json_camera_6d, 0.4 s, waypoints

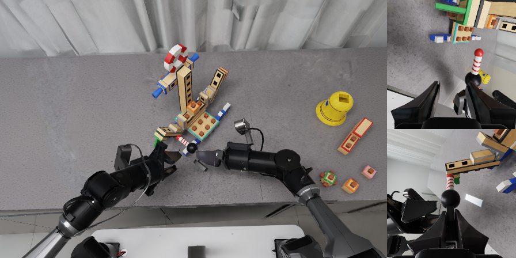R 21 74 753, -92 -7 38, 36 18 91, 10. L -50 91 750, 59 -17 79, 29 -87 -40, 37. Camera 888, -2 -42 -91
{"right": {"position": [0.021, 0.074, 0.753], "rotation": [0.135, -0.981, 0.140, 0.361, 0.181, 0.915], "gripper": 0.010}, "left": {"position": [-0.050, 0.091, 0.750], "rotation": [-0.756, -0.467, 0.459, 0.290, -0.867, -0.405], "gripper": 0.037}}

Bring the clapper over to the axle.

{"right": {"position": [0.026, 0.054, 0.737], "rotation": [0.303, -0.860, 0.412, 0.270, 0.491, 0.828], "gripper": 0.000}, "left": {"position": [-0.040, 0.088, 0.722], "rotation": [-0.658, -0.458, 0.598, 0.113, -0.845, -0.523], "gripper": 0.037}}
